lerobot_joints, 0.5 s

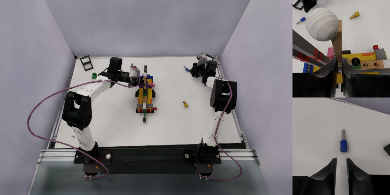R joints -9 126 79 20 -31 -14, 578 -323 62, 85 38 -38, 40 -91 -1, 19. L joints -20 105 78 -12 65 47, 377 19 190, 1 -96 -26, -98 5 -20, 10. Camera -184 -1 961, 51 1 -86, 0 -100 -1
{"right_j1.pos": -9.2, "right_j2.pos": 126.0, "right_j3.pos": 79.5, "right_j4.pos": 19.9, "right_j5.pos": -30.7, "right_j6.pos": -14.2, "right_grip.pos": 20, "left_j1.pos": -20.0, "left_j2.pos": 104.9, "left_j3.pos": 78.1, "left_j4.pos": -11.6, "left_j5.pos": 65.1, "left_j6.pos": 47.3, "left_grip.pos": 10}

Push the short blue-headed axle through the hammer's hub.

{"right_j1.pos": -8.3, "right_j2.pos": 130.8, "right_j3.pos": 83.7, "right_j4.pos": 21.3, "right_j5.pos": -29.7, "right_j6.pos": -13.0, "right_grip.pos": 41, "left_j1.pos": -20.2, "left_j2.pos": 104.5, "left_j3.pos": 76.7, "left_j4.pos": -9.2, "left_j5.pos": 65.1, "left_j6.pos": 45.9, "left_grip.pos": 0}
